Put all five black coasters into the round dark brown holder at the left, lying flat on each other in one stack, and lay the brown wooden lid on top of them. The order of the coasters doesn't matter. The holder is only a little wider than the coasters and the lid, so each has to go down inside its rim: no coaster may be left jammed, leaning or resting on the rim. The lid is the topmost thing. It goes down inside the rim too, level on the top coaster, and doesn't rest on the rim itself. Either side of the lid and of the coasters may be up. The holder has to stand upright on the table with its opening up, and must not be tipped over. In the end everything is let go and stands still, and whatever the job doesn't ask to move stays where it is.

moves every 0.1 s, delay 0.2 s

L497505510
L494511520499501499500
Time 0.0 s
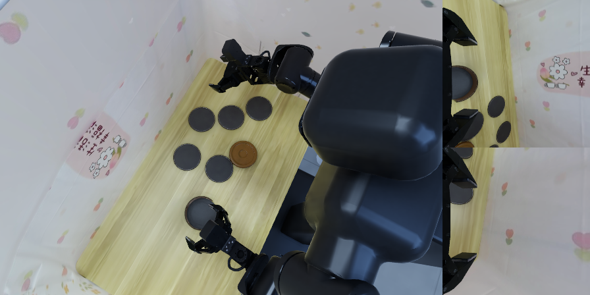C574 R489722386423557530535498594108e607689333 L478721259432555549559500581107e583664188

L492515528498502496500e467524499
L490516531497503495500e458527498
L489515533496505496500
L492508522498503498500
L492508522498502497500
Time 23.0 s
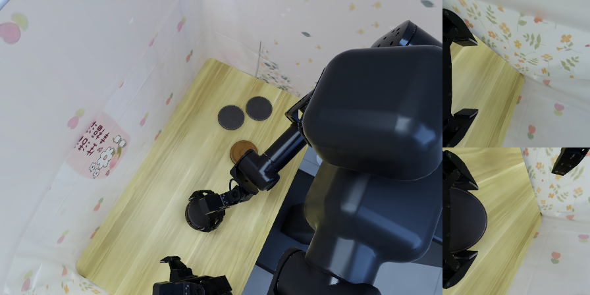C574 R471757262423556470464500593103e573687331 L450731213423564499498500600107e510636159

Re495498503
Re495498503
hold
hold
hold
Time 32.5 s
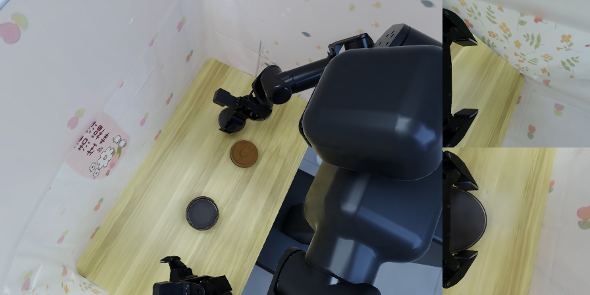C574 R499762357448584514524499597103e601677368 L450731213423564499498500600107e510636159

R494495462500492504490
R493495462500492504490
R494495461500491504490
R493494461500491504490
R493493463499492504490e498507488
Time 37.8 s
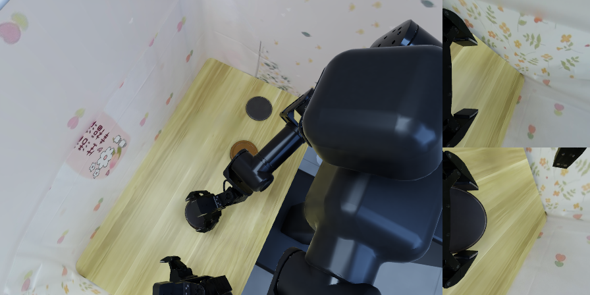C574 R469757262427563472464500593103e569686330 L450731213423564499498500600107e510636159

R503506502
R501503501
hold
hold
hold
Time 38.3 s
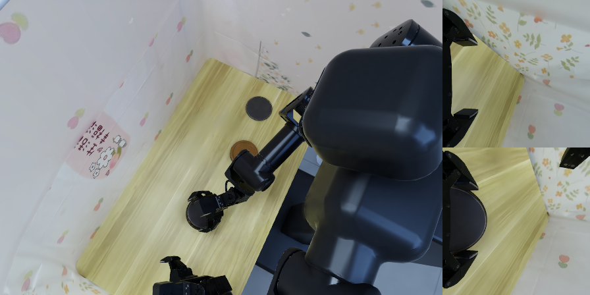C574 R471759262427563472464500593103e568686331 L450731213423564499498500600107e510636159

R500500500500500501514
R500500500500500501505
hold
hold
hold
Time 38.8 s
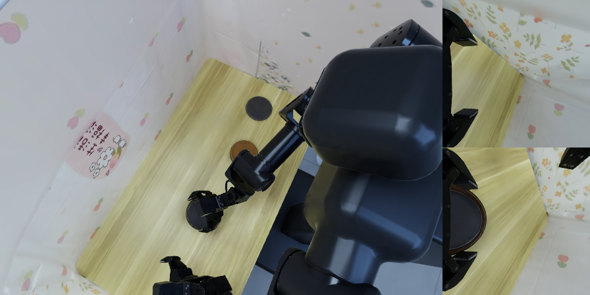C574 R470759262427562472464500593106e568686331 L450731213423564499498500600107e510636159

hold
hold
R505496509
R510492519
R513494529500505498500
R513495532501510498500
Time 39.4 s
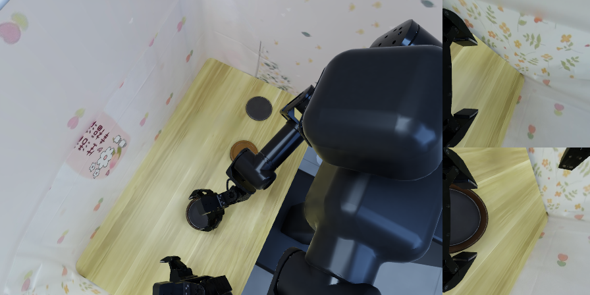C574 R472758264427562472464499593106e570686333 L450731213423564499498500600107e510636159

R514496531500511498500
R515498530500512497500
R515500533500513497500
R514500530499512497500
R515501532500512497500
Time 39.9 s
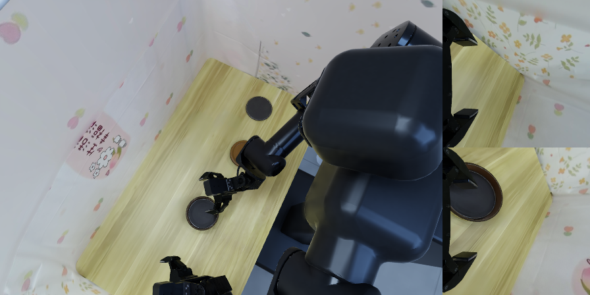C574 R479757281426566486481499598106e580687342 L450731213423564499498500600107e510636159

R514499532500513497500
R515500531499512497500
R515501531499512498500
R515502533500513498500
R515501531499513497500
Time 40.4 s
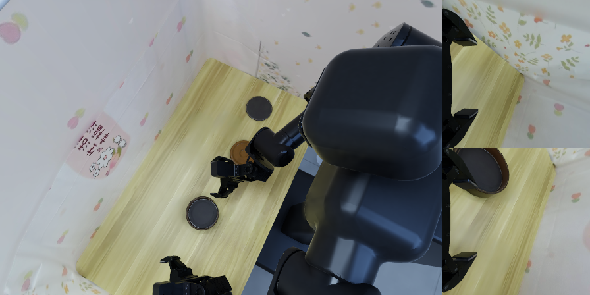C574 R487757298428569503503500600106e590688346 L450731213423564499498500600107e510636159

R515501531499513497500
R515501533499513497500
R516502531499512497500
R515501532499512498500
R516501532499513498500
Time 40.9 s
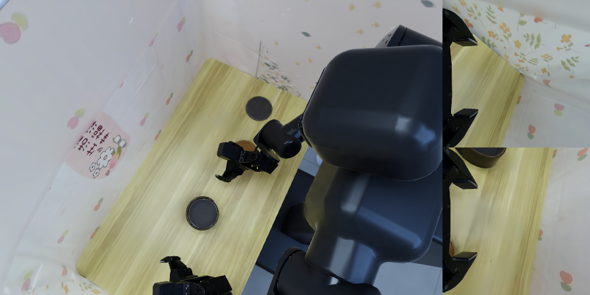C574 R495758314434573518526499596106e599687348 L450731213423564499498500600107e510636159

R515502533499513498500
R515502532498512498500
R516502533498513498500
R516502532499513498500e516498496
R516502531498513497500e515499495
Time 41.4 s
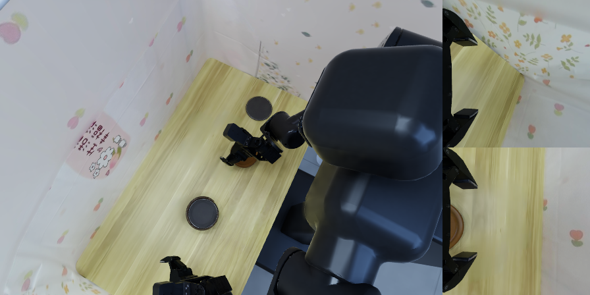C574 R503760331443576531547500588106e606685350 L450731213423564499498500600107e510636159

R517503532498513497500
R516502532498512498500
R517503532498513498500
R516502533498513499500
R516503532498512499500
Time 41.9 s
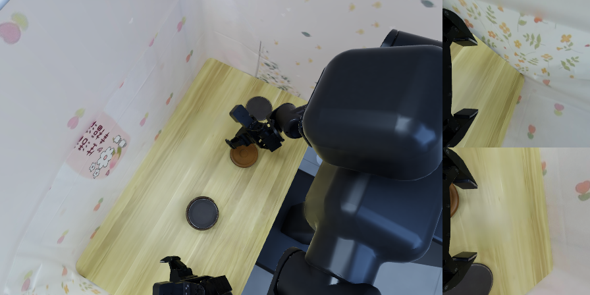C574 R511761347455580540566500575106e612684350 L450731213423564499498500600107e510636159

R517504533498513498492
R518504533498513498492e507499495
R517503532498513498494e507499495
R518505531497513498504
R517505532498513499505
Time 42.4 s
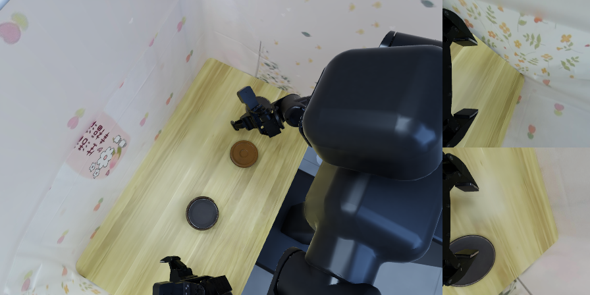C574 R519763364467583546581500558100e616683350 L450731213423564499498500600107e510636159

R516504530499512499500
R510503518499507499500
R507503515499504499500
R508504515499504500500
R508504516500503500500
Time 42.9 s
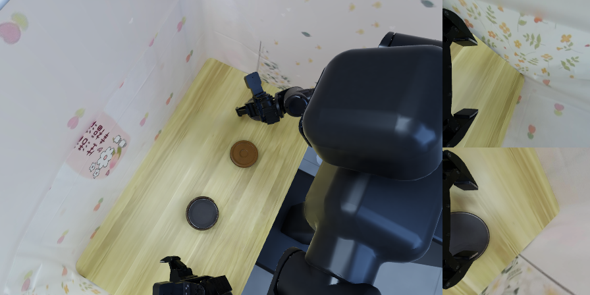C574 R526765376477585548590500543104e618682350 L450731213423564499498500600107e510636159

R507504512500502500500
R505503510499502500500
R504502509
R503501508500501500500
R503502507500502499500
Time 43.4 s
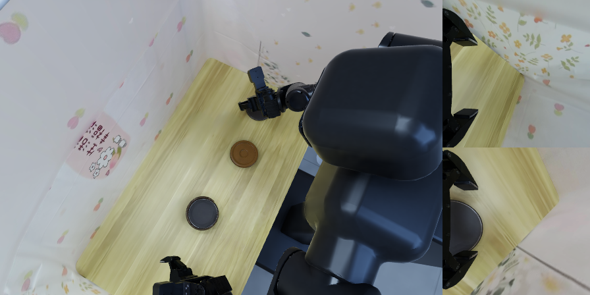C574 R530767382479585548592501539104e619681351 L450731213423564499498500600107e510636159

R503502506
R502501507
R501500505
R500500502e500501496
Re500502495
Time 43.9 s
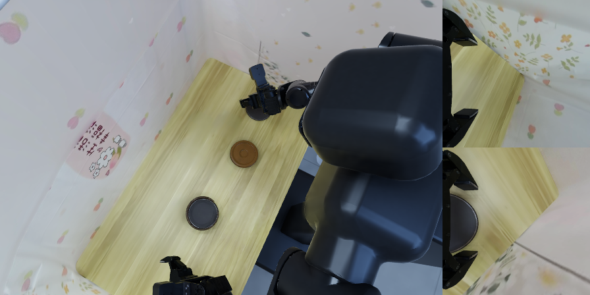C574 R531768385481586548593500538104e619681352 L450731213423564499498500600107e510636159

hold
hold
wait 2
R502506500499501501500
R505513500
R506514500
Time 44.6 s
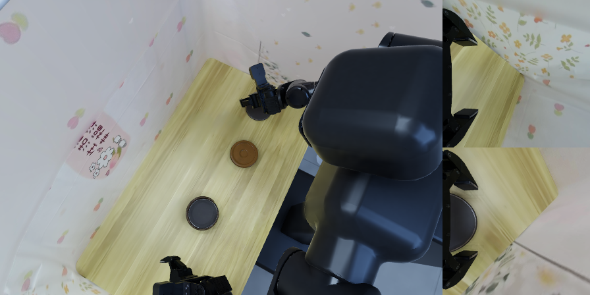C574 R531768386480586548593500537104e619681351 L450731213423564499498500600107e510636159

R503511499
R501506496
R502503494
R504502489
R506502484
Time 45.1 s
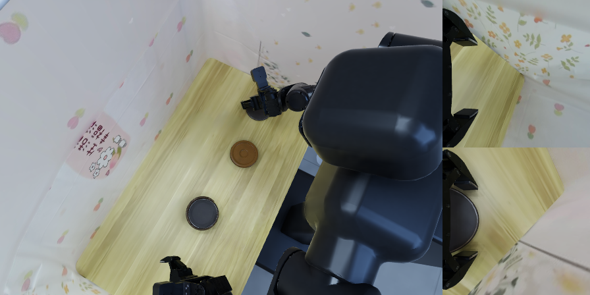C574 R533773385480586548593501537104e618682349 L450731213423564499498500600107e510636159

R505503486
R503502491
R502502494499500499489
R502502495499500499489
R502502496499500499491
